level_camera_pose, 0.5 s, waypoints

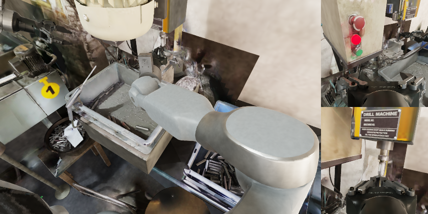R -4 361 654, 16 4 99, 98 -10 -15, 10. L -374 327 675, 83 47 29, 33 0 -94, 101. Camera 774, 0 75 66, 100 0 0
R499590413516504599598490485010 L406582419583547529533500406101

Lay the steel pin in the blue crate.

R501586397515504599598489485000 L406582419584547529533499405102
